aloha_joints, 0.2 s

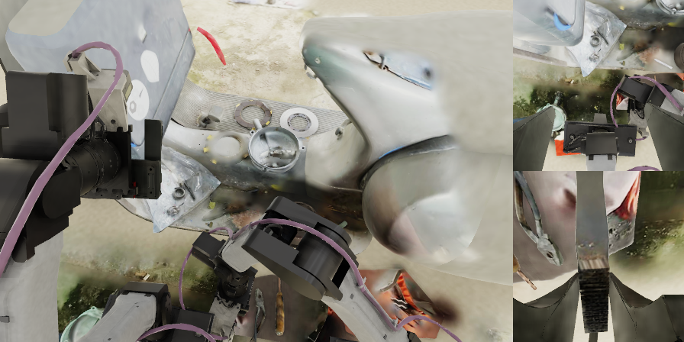R joints 67 134 67 -24 -12 -109, 136 101 -138, -20 5 -98, 7 100 4, 28. L joints 6 53 97 -89 0 0, 144 245 349, 71 7 -70, 10 -100 0, 87. Camera -116 6 811, 54 10 -84, 18 -98 0
[0.098, 0.930, 1.694, -1.547, 0.003, 0.000, 1.00, 1.173, 2.338, 1.162, -0.422, -0.202, -1.900, 0.32]

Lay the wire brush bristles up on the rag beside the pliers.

[0.098, 0.930, 1.694, -1.547, 0.003, 0.000, 1.00, 1.185, 2.438, 1.178, -0.409, -0.246, -1.959, 0.00]
